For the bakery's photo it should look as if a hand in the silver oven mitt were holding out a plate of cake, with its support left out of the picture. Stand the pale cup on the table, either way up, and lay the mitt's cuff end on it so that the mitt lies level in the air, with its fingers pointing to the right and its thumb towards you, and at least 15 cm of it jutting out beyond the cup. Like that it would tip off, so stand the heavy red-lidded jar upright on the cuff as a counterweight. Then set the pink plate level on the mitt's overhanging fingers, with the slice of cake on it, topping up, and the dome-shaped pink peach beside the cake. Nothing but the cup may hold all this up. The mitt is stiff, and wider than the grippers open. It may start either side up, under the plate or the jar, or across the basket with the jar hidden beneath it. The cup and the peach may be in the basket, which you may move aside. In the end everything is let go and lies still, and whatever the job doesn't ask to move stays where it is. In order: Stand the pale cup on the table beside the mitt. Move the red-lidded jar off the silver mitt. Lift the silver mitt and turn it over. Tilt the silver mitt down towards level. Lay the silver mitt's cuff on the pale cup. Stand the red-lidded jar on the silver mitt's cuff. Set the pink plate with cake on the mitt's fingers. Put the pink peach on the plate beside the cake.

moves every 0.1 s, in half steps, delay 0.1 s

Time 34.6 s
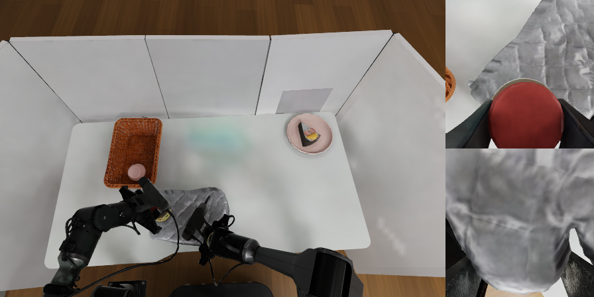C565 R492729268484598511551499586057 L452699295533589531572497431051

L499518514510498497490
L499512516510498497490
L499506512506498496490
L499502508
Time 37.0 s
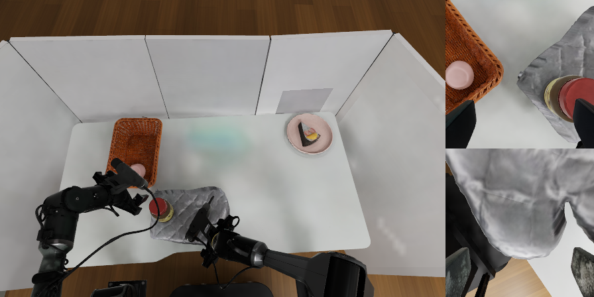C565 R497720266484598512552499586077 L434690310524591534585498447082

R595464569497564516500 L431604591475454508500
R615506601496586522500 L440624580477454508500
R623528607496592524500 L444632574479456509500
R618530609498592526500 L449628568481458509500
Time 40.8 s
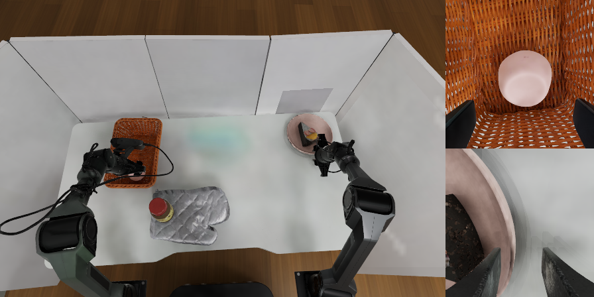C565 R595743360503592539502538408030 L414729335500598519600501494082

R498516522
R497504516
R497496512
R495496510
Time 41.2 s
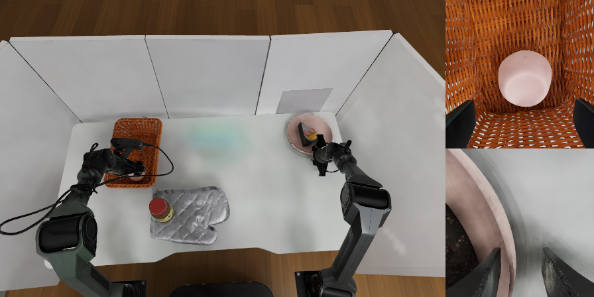C565 R596747362504592539501539408030 L414729335500598519600501494082

R495496510504500500470
R495498510504500500470
R496500506502500500485
R496506496498500502495
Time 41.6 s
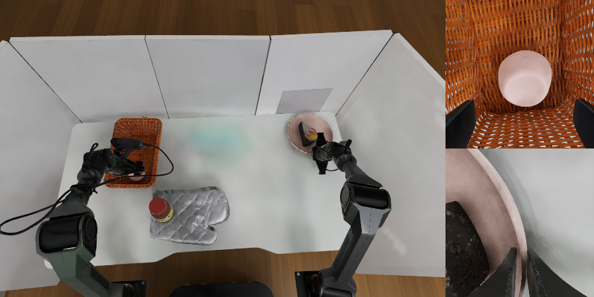C565 R596746363504591542501542409006 L414729335500598519600501494082

R496474494500500502495
R496444494500500502495
R472418474500492500495
R449402456500484500495
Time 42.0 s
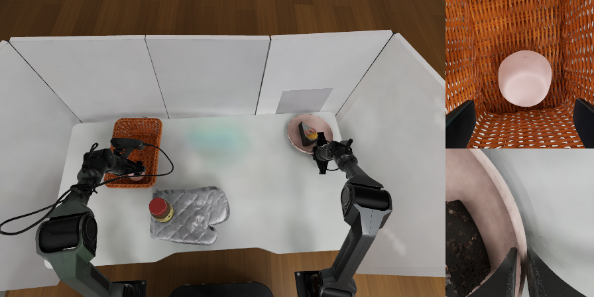C565 R595743363503591541501541409006 L414729335500598519600501494082

R421408434502472500496
R399420421502464498496
R390428414502460500496
R386430412502460500496
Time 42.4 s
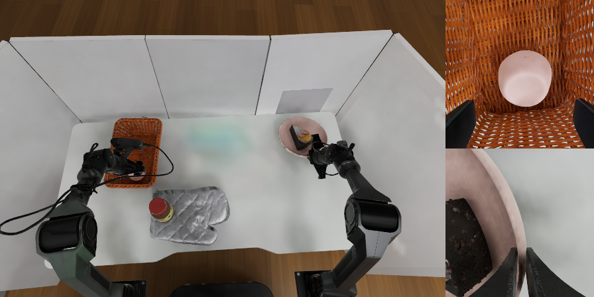C565 R583730351497591541515541410005 L414729335500598519600501494082

R386432412502460500496
R384436411502460500496
R384444407502460500496
R385450405502460500496
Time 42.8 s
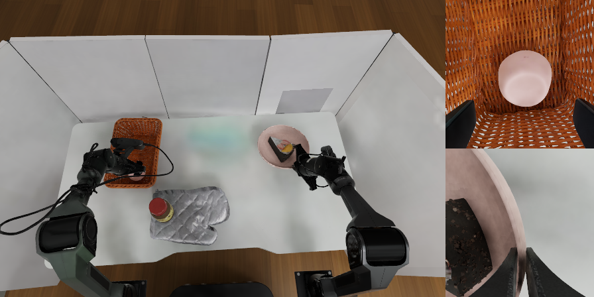C565 R563720336488591539535540415005 L414729335500598519600501494082

R385458403502460500496
R383464403502460500496
R383472401502460500496
R385478401502462500496
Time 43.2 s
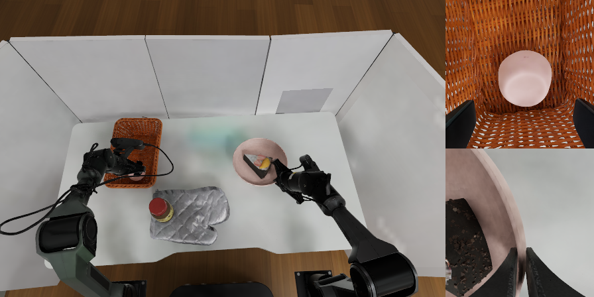C565 R543714319478591535554541426005 L414729335500598519600501494082

R385486401502462500496
R387490402502462500496
R387492404502462500496
R389492406504464502496
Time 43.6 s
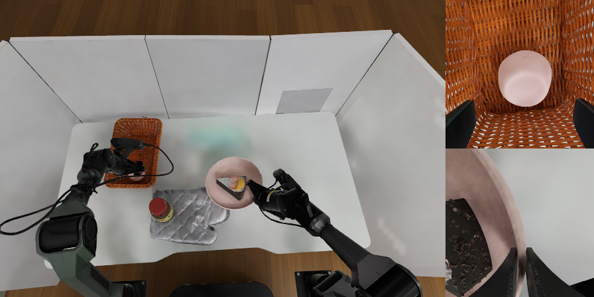C565 R523713302471592528569540440005 L414729335500598519600501494082

R407492423504470502496
R422492442506476502496
R454492471504486502496
R476490492504494502496
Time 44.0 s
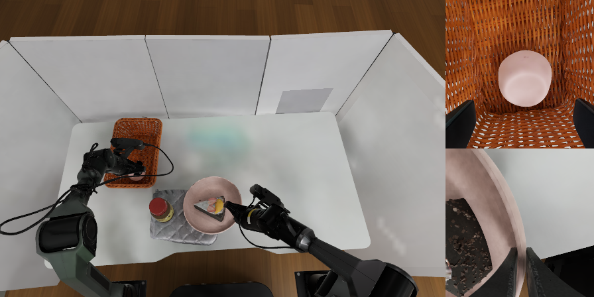C565 R507714286466592522579540454005 L414729335500598519600501494082

R490490505
R493490508
R493490508
R493490508
R493492508
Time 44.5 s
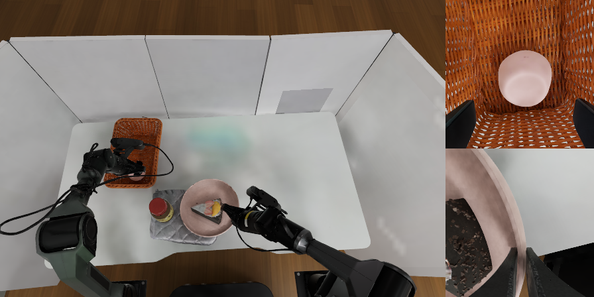C565 R507713286466592522579540454005 L414729335500598519600501494082

R496494506
R498496504
R498498504
hold
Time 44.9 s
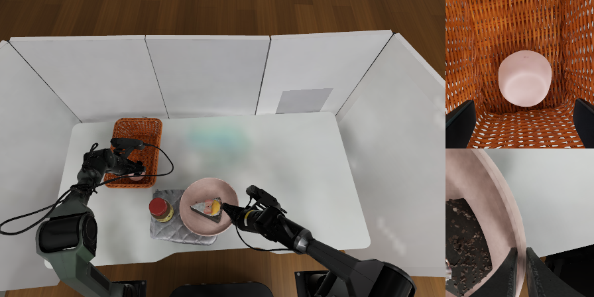C565 R506713287466591523579541455005 L414729335500598519600501494082

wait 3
R500510500504500504496 L502524506
R500524498507500509496 L503548512
R502532496509500511496 L505562516
R504536494509500513496 L507564517
R502522494505500508496 L507554517
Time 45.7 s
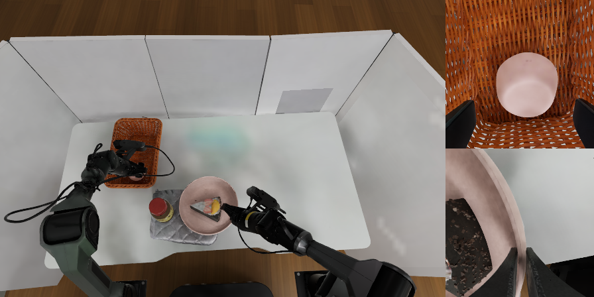C565 R506716288462588527577546457005 L414736336500598518600502494082

R500510494504500506496 L507544517
R502504494 L505538516
R505504492 L507536515
R507502492498500500523 L507524513
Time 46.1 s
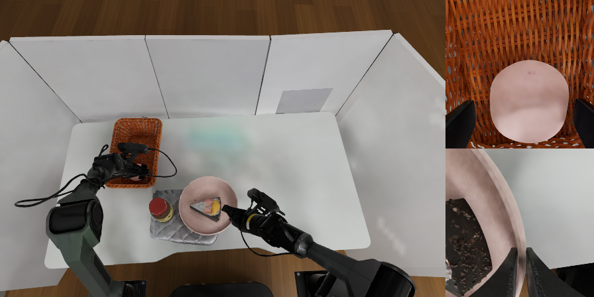C565 R506717288459586529575550458005 L414744337499598518600502494082

R507502490498500500523 L505510510
R517484485498500498516 L505502508
R528470480 L505500508
R546448469496500496500 L505500508502500498475
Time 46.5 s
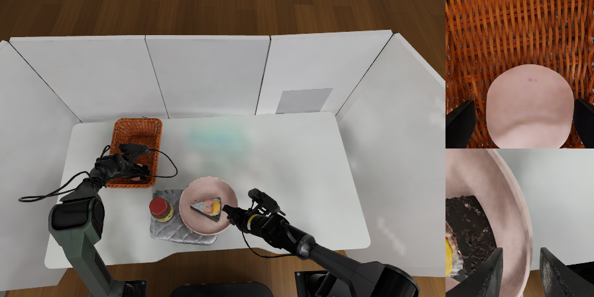C565 R506715287457585531574552458027 L414746338499598518600502494082

R563436460494498494500 L506500506502500498475
R565456457494500494500 L504500506502500498486
R563482458495500492500 L502498506
R544502471495500492500 L502472504
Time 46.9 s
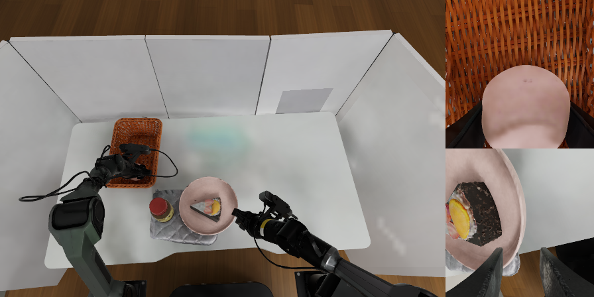C565 R513704282456585530574553459027 L415747338500598518600501494058

R529512484495500492500 L502444504
R519512493496500494500 L502416500
R516510495496500494500 L500398500
R514510495496500494500 L496390498
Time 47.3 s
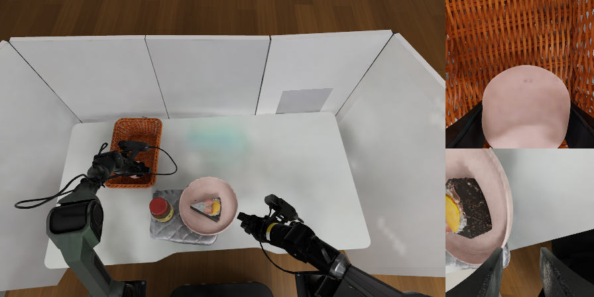C565 R516704280457585529575552459027 L415740339501598518600500493058

R512508495496502494500 L496392494
R510508495 L517394483500496502500
R508506497 L536396475500492500500
R504504498 L579414460500486498500
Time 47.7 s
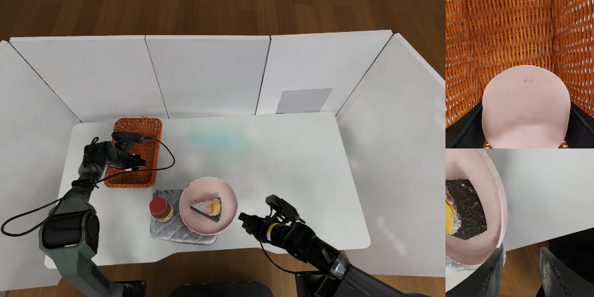C565 R517705279459586529575550458027 L417724339501598519600500494058

L610432448500482496500
L631450439500478496500
L635462432500476496500
L633472431500474498500
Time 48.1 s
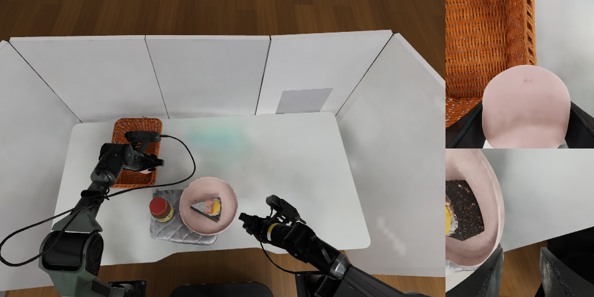C565 R518705279459587529576550457027 L437713332502598521600498502058

L631476431502474498500
L631484433502474498500
L631492433500474496500
L627498437500474496500
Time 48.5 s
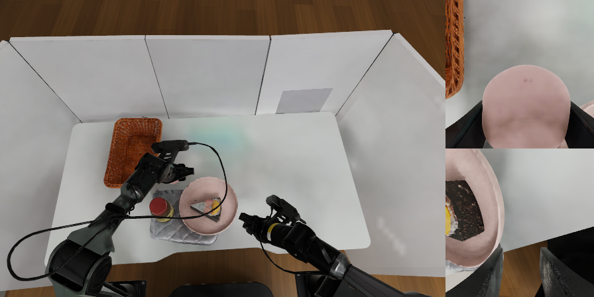C565 R518705279459587529576550457027 L461710322501598522599496513058

L623502441502474498500
L597504457502478500500
L573504467502480500500
L533500484502486502500
